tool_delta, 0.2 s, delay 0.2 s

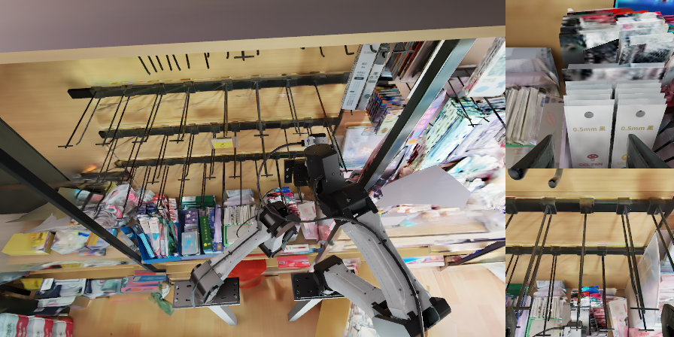R 137 612 440, -8 54 84, 100 0 9, 98. L 70 1171 513, -7 49 87, 100 -1 8, 47. Camera 1420, -2 83 56, 100 2 0

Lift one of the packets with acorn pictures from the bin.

R500500500 L506497509501498499499
